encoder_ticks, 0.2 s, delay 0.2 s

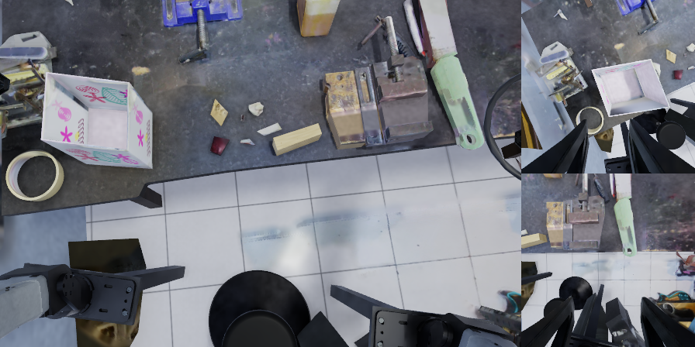R joints -7 78 93 -82 -8 -19, 281 -321 287, 40 10 -91, 24 -97 0, 63. L joints 12 77 95 -85 7 21, 268 347 297, 40 -3 -92, -17 -98 -4, 40. Camera 107 -1 704, 21 2 -98, 12 -99 0
1967,2934,3102,1116,1951,1826,63,2189,2926,3130,1080,2125,2289,40

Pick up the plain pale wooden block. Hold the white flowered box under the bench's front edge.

2060,2964,3032,1167,1887,1665,62,2163,2932,3089,1069,2123,2474,40
